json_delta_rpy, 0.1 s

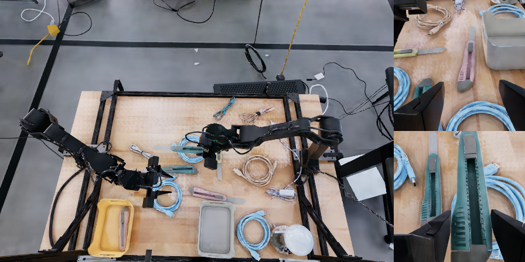R 40 -1 97, 3 68 -73, 100 -5 0, 35. L -115 108 145, -1 -85 -53, -100 2 -1, 47. Camera -295 4 1033, 41 1 -91, 2 -100 0

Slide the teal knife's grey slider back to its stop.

{"right": {"position": {"x": -5.7, "y": -1.3, "z": 0.7}, "grip": 0.00}, "left": {"position": {"x": 0.2, "y": -0.1, "z": -0.4}, "grip": 0.60}}
